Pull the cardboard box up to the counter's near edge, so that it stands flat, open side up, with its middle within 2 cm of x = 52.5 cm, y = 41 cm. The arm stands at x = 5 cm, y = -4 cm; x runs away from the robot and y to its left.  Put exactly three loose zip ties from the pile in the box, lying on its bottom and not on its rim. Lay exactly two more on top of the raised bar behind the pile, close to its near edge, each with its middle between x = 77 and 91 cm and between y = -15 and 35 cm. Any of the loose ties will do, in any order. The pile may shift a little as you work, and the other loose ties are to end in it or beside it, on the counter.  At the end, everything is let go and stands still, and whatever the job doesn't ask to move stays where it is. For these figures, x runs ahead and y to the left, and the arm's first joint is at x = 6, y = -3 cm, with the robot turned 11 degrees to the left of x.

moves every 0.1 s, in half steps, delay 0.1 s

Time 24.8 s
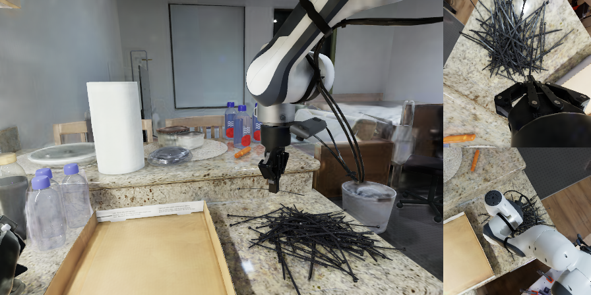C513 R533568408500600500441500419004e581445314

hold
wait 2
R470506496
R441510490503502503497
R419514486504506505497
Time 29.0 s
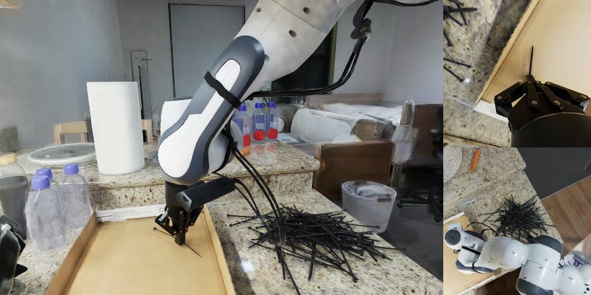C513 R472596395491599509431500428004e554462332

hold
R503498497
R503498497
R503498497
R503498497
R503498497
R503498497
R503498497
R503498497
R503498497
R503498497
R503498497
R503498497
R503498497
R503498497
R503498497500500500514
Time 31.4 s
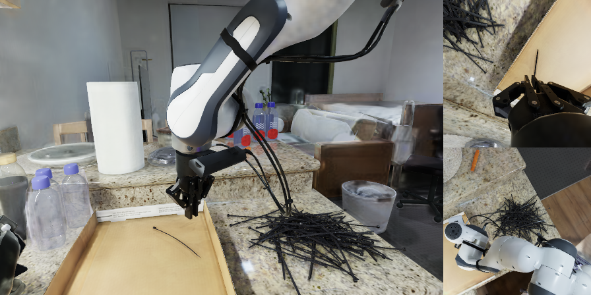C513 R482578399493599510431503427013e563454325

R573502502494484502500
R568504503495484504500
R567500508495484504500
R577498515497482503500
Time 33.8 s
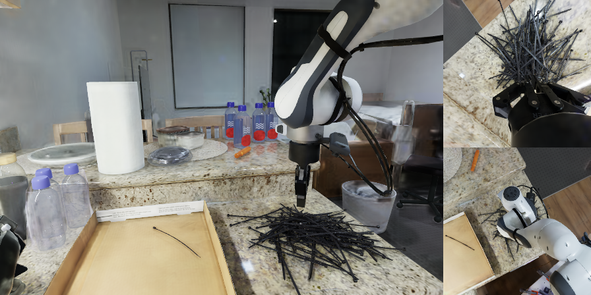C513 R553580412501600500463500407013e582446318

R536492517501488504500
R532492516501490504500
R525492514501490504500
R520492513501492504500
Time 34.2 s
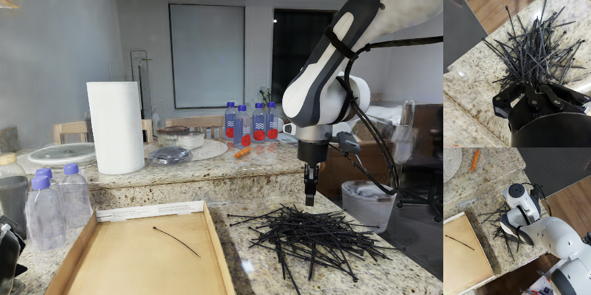C513 R559580413501600500466500406013e584446318

R518492513501492504500
R518492513501492504500
R520492513501492504500
R514492513503494503500
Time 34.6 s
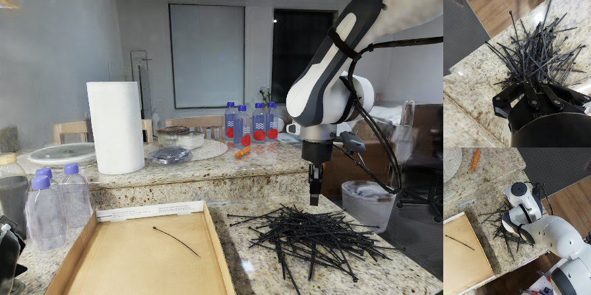C513 R562580413501600499468500405013e584446319

R510492512503494503500
R503492512503496503500
R501492510503496503500
R501492512
R501492512
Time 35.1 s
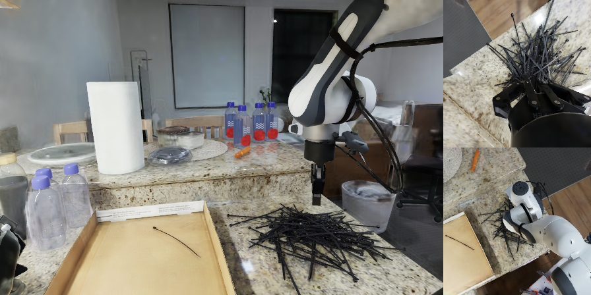C513 R563580413501600499469499405013e584446318

R501492510
R501494510
R498498507
R495500506
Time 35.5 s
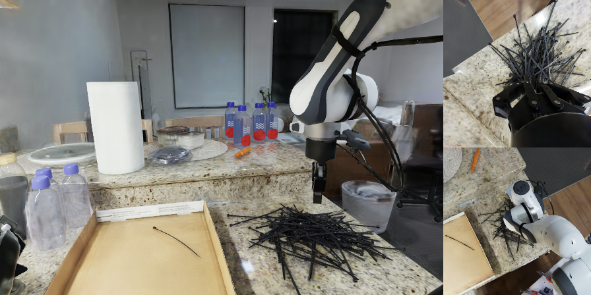C513 R564579414501600500470500405013e585446318

R495502506
R497502503
R497504503
R499504502
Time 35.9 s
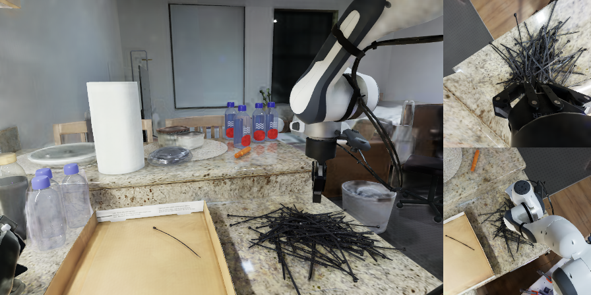C513 R563578415500600500470500405013e585446318

R498504501
R498504501
R498504501
R498504501
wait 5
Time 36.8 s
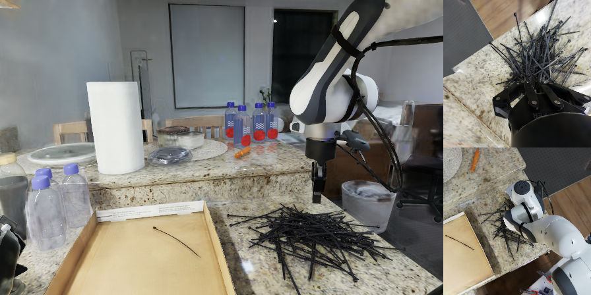C513 R563579415500600500470500405013e585446318

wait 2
R506518498
R512534499500498500500
R517546495
R517540493
R519536494
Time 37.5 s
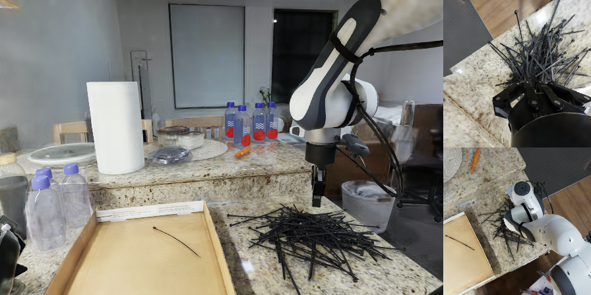C513 R564583415500600501471500404013e584447320

R519528494500498500500
R519524494
R521522494
R519520493
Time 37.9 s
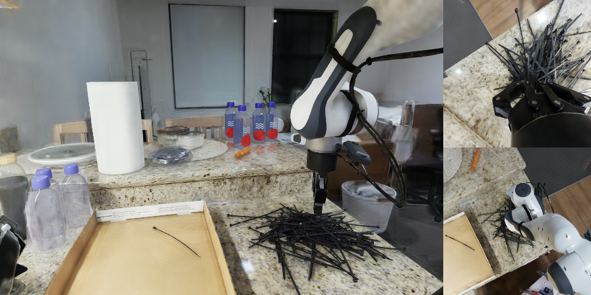C513 R565587414500600500471500404013e583448323

R519520493
R519520493500498500500
R517516493
R515512494
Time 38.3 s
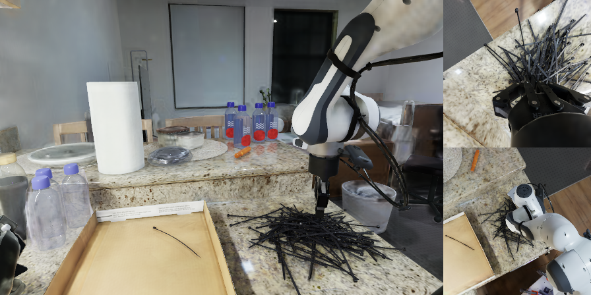C513 R566590414500600500472500404013e583449325

R513506494
R513506494
R513504494
R513504494
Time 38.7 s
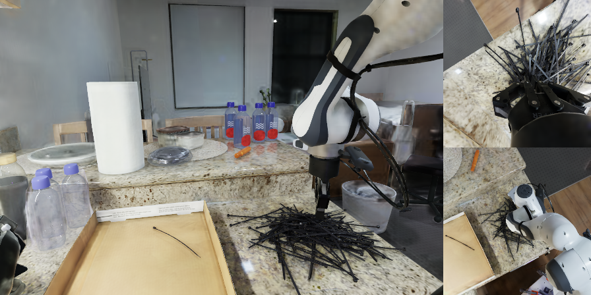C513 R567591414500600501472500404013e583449325

R511504495
R508504493
R505502494
R503502495
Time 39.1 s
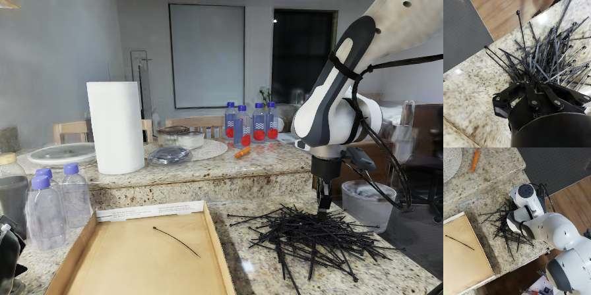C513 R568591414500600501472501404013e583449325

R501502496
R501502496
R501502496498500501487
R501502496498500501487
R501500496498500501489
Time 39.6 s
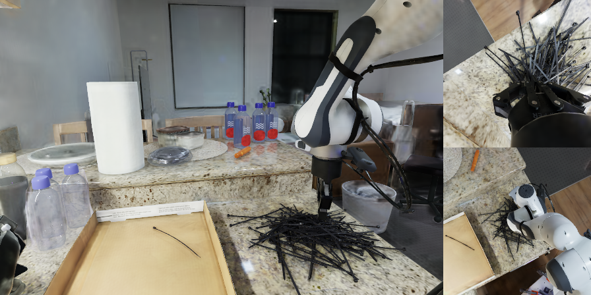C513 R568591414500600501472500404007e583449325

hold
hold
hold
R499476498
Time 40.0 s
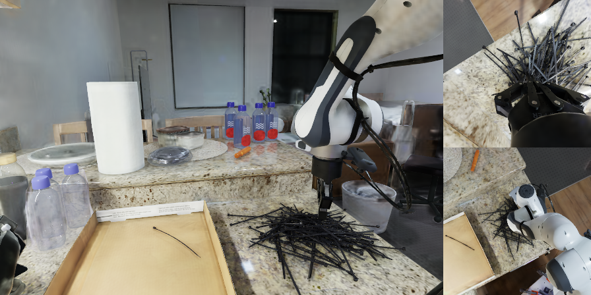C513 R568591414499600500472500404003e583449325

R499450498
R480426495
R460404493
R428388489
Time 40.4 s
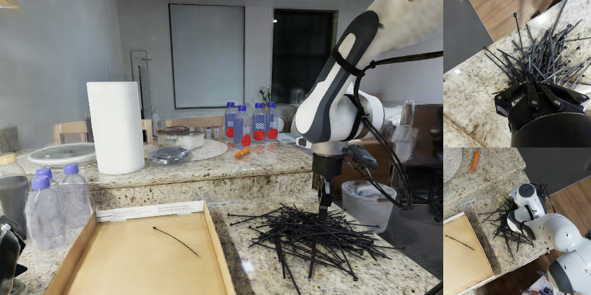C513 R568588413499600500472499404003e584448322

R398380486
R380380482
R375384480
R380386481500504494498
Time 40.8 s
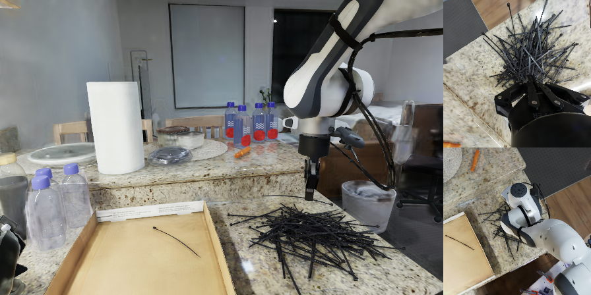C513 R554574410497600499474499403003e585445314

R385388483502504493498
R423416493502504493498
R456442500502504493498
R487466506500504494498
